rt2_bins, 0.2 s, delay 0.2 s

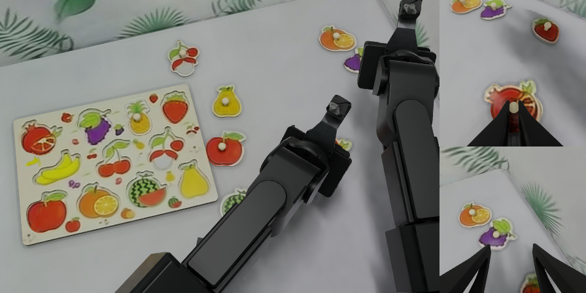R 556 -361 67, 68 -36 -64, -45 -89 2, 50. L 455 -221 17, 45 -61 -66, -80 -60 1, 10. Camera 118 59 759, 46 -14 -88, -29 -96 0

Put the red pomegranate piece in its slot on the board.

0 128 130 128 128 128 129 130 136 147 138 130 127 130 255
